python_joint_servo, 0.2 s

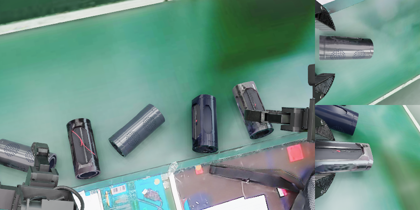R joints -13 -25 -5 -62 -29 47 30, 473 -343 39, 54 41 -74, -3 -86 -50, 59. L joints -3 21 -35 -91 81 -22 54, 473 221 102, 64 22 -73, 73 -47 50, 80. Camera 156 15 976, 40 -12 -91, -28 -96 0
right.servo_j([-0.231, -0.429, -0.090, -1.080, -0.506, 0.826, 0.520])
right.gripper.move(0.059)
left.servo_j([-0.060, 0.368, -0.606, -1.596, 1.412, -0.379, 0.939])
left.gripper.move(0.080)

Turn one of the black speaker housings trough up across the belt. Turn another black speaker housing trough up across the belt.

right.servo_j([-0.232, -0.411, -0.085, -1.082, -0.490, 0.809, 0.480])
right.gripper.move(0.072)
left.servo_j([-0.016, 0.350, -0.585, -1.528, 1.452, -0.430, 0.750])
left.gripper.move(0.081)
